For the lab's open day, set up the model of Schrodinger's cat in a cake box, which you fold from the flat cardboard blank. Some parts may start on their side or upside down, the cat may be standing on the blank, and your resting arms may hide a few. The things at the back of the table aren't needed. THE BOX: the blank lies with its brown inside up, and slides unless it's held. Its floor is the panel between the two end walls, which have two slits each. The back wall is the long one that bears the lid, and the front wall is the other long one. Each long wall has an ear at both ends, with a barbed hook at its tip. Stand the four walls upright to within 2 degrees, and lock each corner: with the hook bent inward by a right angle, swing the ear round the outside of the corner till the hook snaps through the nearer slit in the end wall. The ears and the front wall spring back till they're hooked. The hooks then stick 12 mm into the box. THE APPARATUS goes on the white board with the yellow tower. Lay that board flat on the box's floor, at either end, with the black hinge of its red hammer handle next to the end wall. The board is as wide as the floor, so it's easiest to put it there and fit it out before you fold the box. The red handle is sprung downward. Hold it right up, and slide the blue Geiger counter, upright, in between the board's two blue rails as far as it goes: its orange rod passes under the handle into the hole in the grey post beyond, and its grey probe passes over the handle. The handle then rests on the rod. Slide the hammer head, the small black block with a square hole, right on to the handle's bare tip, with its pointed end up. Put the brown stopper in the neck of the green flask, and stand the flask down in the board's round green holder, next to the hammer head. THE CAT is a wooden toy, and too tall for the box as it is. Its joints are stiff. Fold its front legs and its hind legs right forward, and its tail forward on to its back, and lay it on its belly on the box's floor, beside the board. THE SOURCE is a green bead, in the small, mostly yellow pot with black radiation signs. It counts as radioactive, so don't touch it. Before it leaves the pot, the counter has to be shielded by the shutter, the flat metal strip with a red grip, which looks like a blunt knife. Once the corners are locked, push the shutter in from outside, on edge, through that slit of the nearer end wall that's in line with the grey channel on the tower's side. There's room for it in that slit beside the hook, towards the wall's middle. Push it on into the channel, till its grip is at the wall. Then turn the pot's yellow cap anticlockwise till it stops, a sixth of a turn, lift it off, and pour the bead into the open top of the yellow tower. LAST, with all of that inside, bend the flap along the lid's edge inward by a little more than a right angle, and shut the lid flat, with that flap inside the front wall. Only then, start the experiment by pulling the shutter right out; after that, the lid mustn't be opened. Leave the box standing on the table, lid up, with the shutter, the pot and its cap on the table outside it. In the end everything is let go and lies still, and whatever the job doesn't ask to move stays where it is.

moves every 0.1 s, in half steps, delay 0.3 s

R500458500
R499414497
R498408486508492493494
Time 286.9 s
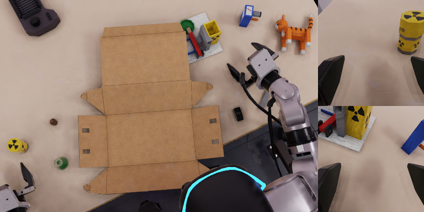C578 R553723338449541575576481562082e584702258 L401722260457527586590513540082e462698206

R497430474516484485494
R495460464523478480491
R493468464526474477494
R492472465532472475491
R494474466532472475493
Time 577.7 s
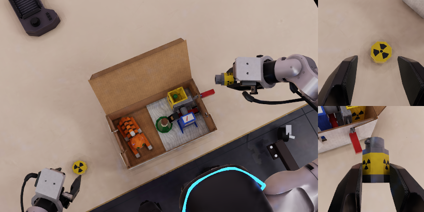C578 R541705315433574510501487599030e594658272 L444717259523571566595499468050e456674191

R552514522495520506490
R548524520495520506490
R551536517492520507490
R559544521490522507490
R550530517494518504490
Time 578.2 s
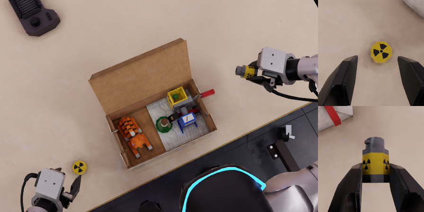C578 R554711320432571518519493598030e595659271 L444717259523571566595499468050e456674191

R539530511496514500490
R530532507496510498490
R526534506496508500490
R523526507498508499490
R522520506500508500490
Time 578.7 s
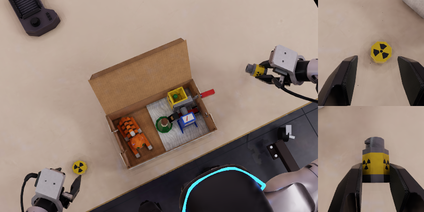C578 R562719323432570522530500595030e596666272 L444717259523571566595499468050e456674191

R519514502
R514514502
R512516499
R510518498
R509516500
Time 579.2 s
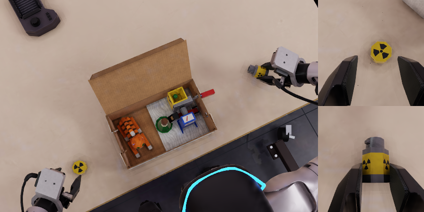C578 R565724324432569524534501594030e595671272 L444717259523571566595499468050e456674191

R509510500
R509504500
R509500500499502497518
R507500499499502497518
R508500497498502499515e503506495
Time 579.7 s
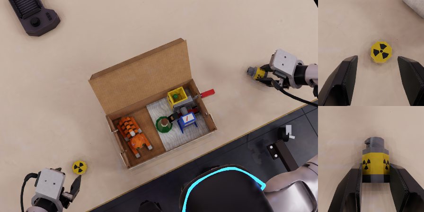C578 R565727324432569524534501594030e594673273 L444717259523571566595499468050e456674191

R510502498e503506493
R505496503
R501498503
hold
R505500498
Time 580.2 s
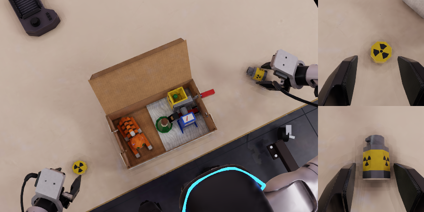C578 R566727324432570524534501594047e595674272 L444717259523571566595499468050e456674191

hold
hold
hold
hold
hold
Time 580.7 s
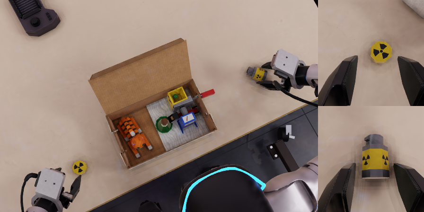C578 R566727324432570524535501594047e595674272 L444717259523571566595499468050e456674191

hold
R516474494
R529446489
R505414489501494503500
R472398494503490508500
R442394493502486510500
R426394492501484512500
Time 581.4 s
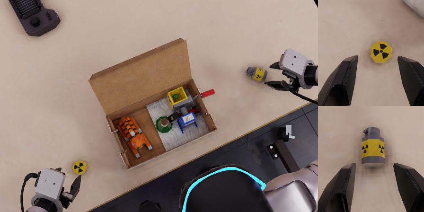C578 R571722323435572524535501594047e596669271 L444717259523571566595499468050e456674191

R414396491501482512500
R410400489501480512500
R408406488499480511494
R408410488500478509494
R407420487499478506495
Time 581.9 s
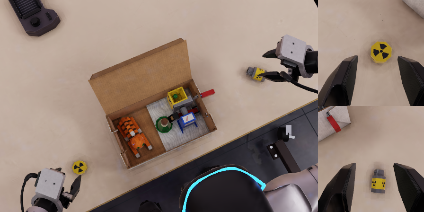C578 R558699321428567516522500597047e595655270 L444717259523571566595499468050e456674191

R409428486498478504500
R407440485497478501500
R405452486496478500500
R412468490496482500494
R424478493497484501494
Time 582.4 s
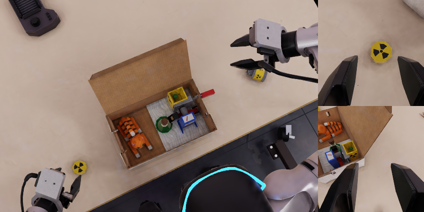C578 R534676319420559503502497600040e590658277 L444717259523571566595499468050e456674191

R428484493499484502500
R449488496500488500500
R444490496501488503500
R435490494501484503500
R417486490502480505500
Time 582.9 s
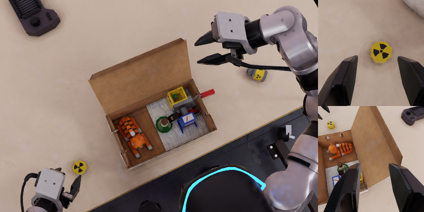C578 R516668316419557491487498599035e577659288 L444717259523571566595499468050e456674191

R443490495503486504500
R443498495505486504500
R430500489505482504500
R418498486506478505500
R442498493505486504500
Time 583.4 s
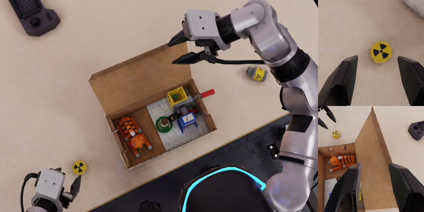C578 R503666316418555482478498597035e566658292 L444717259523571566595499468050e456674191

R453506496505488503500
R458510491505488503500
R457512489505488503500
R463508489505490503500
R467506491505490503500
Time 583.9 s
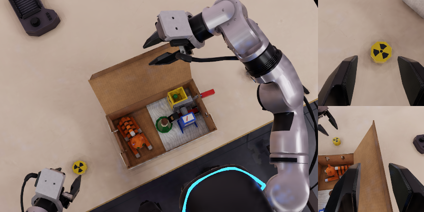C578 R491667315418552474468497595035e555658293 L444717259523571566595499468050e456674191

R471502491505490503500
R474500490505492503500e482488496
R475500488506492501500e484486497
R475500486504492502500
R476500491504492502500
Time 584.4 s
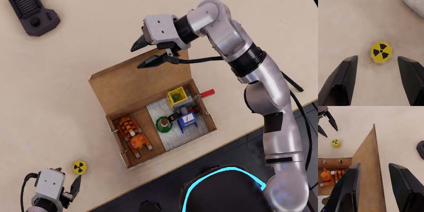C578 R485671314419551471464496593035e550659293 L444717259523571566595499468050e456674191

R477496487504492502500
R485492489504494502500
R490492489504494500500
R490492489506494501500
R490492489504494500500
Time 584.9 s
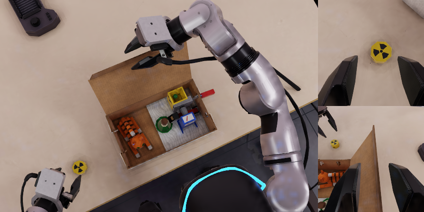C578 R482672314419550469462495592035e547659293 L444717259523571566595499468050e456674191

R490492489504494500500
R493494492
R496498494
R497500496
R497500496
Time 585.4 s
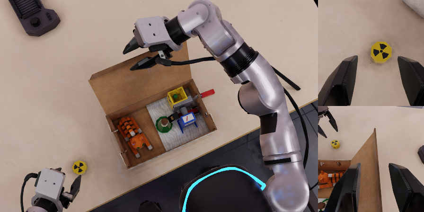C578 R482671313420550469460494592035e547658292 L444717259523571566595499468050e456674191

hold
hold
R496508503
R495516506496500503500
R494520508
R498520510
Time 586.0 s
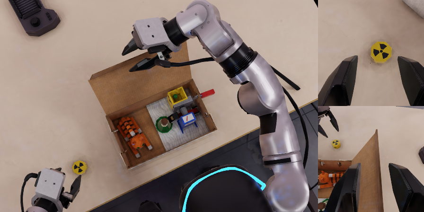C578 R481671313420551468459494591035e546658292 L444717259523571566595499468050e456674191

R498518508
R499518506
R500520504
R501516503
R501510503
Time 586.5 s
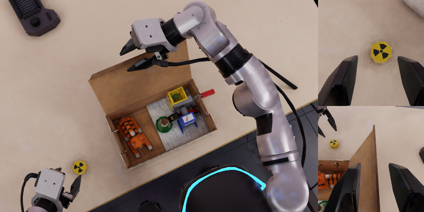C578 R480675314419549467459494591035e544660292 L444717259523571566595499468050e456674191

R499506502
R499506502
R500504500
R500504500497500501465
R502506501498500499465
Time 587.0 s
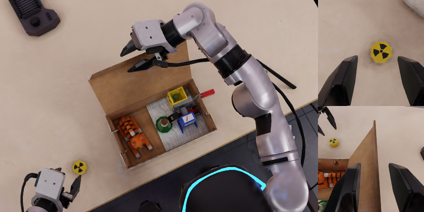C578 R480676314419549467459494591035e544661292 L444717259523571566595499468050e456674191

R502504501498500499480
R503504499
R503504499
R503504499
R502504501
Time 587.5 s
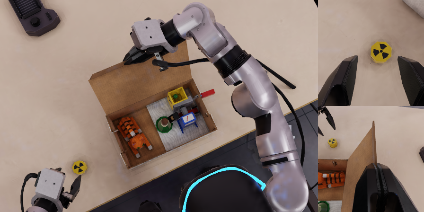C578 R480676314419549467459493591003e544661292 L444717259523571566595499468050e456674191

R500504500
R502504501
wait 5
R503502493513500506498
R507500486527500513498
R508498477538500518498
R507496475538498518498
R506494472538498518498
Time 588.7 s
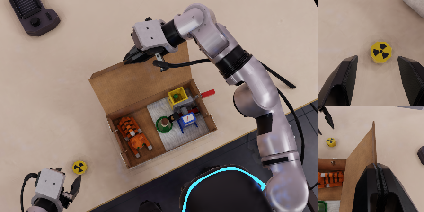C578 R480676314418548470460488591003e546662292 L444717259523571566595499468050e456674191

R506494472540498519498
R506494474542498519498
R506494474542498519498
R507494477542498519498
R507494475542498519498
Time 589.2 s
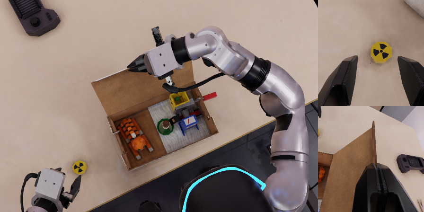C578 R482676311411544486465456583003e560668293 L444717259523571566595499468050e456674191

R507496477542498519498
R507496477542498519498
R508496477542498519498
R508498477542498519498
R508498477542498519498
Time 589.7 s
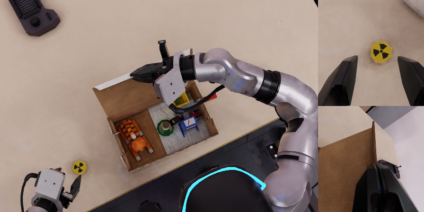C578 R483676307406534498473428564003e569671291 L444717259523571566595499468050e456674191

R507500479542498519498
R507500479542498519498
R507500479542498519498
R508502477542498519498
R508502477543498520498e516526485
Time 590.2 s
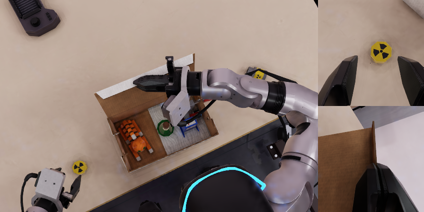C578 R485676303402520507484409537003e574675289 L444717259523571566595499468050e456674191

R508502477543498520498e514528484
R509502480543500520498
R509504480542500519498
R507504481542500519498
R507504481542500519498
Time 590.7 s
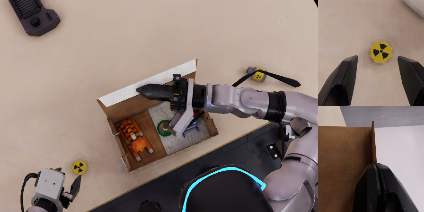C578 R486677299401502510498400506003e577679286 L444717259523571566595499468050e456674191

R508506484542500519498
R508506484542498519498
R508506484542498519498
R507506481542498519498
R507508481542498519498
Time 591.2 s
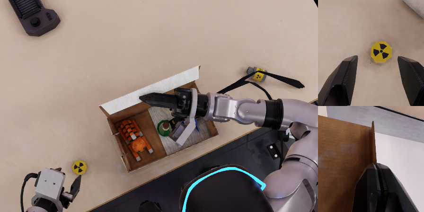C578 R488678296401486509512404474003e578683284 L444717259523571566595499468050e456674191

R508508482542498519498
R508508482541498521498
R505506485526498514498
R502504490512498508498
R503500495492498498514
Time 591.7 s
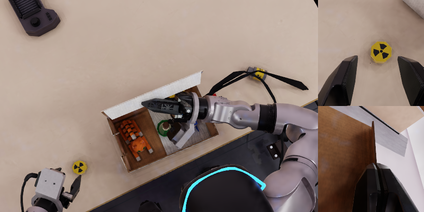C578 R489679293405470502524420445003e577687282 L444717259523571566595499468050e456674191

R501498498481496493506
R500494500476496491506
R499492506478498490500
R500492504486500493500
R501490503494500499500
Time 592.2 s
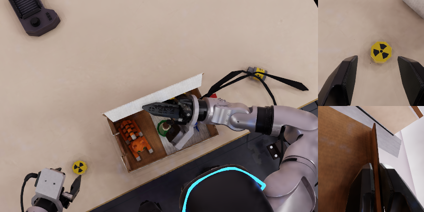C578 R489680292405469501526421444010e576689282 L444717259523571566595499468050e456674191

R504490502
R504490502
R504492502
R504492502
R503494499
